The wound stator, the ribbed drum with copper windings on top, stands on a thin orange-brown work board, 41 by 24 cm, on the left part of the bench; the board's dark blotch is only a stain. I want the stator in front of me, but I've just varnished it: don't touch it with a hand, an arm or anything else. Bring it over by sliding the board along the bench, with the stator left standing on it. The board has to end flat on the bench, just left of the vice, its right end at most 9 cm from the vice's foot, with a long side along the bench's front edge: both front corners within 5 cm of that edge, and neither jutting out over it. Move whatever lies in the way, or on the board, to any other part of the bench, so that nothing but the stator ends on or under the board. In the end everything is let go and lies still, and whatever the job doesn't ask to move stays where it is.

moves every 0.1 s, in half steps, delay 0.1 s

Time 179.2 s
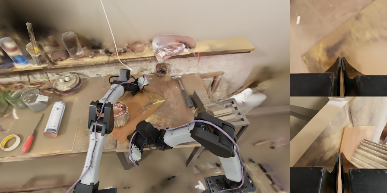C551 R471701338420559508444420523003 L491699421572558539527528408003

R528542479491504490500 L528554469477490514500
R528542479492504488500 L538556466479492515500
R529542478492504488500 L542558463479492515500
R530542476490504487500 L539558464480492516500
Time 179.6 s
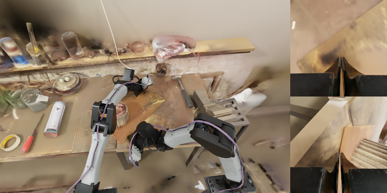C551 R471701338419558509445420523003 L497699420570560539528527408003

R530542476490504487500 L529558467481492514500
R529542473488504486500 L522560468481492514500
R531542474488502486500 L507558473482492512500
R530542476488502486500 L499558476482492512500
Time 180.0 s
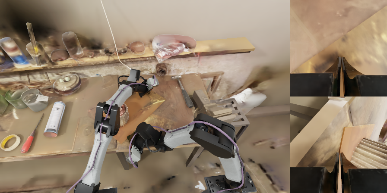C551 R471701338419558511445420523003 L503699418568562539528527408003

R529542473488502486500 L495558476480492511500
R530542476488502486500 L495558476481492509500
R527538477488500488500 L495558476483492510500
R526538479488500486500 L493558475483494510500
